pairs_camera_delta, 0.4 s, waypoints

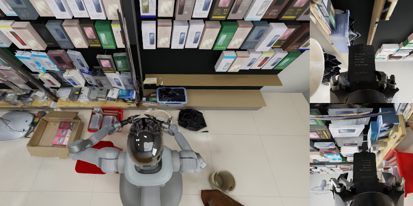R -94 130 1356, -90 -39 21, 0 48 88, 87. L -150 134 1355, 92 -34 20, 1 -48 -88, 72. Camera 1587, 0 -48 -88

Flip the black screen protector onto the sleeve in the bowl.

R: position x=-46 y=-17 z=+10 rotation rx=-0.2 ry=-0.8 rz=-0.1 grip=-1 | L: position x=+0 y=+0 z=+0 rotation rx=+0.1 ry=-0.1 rz=+0.0 grip=-6
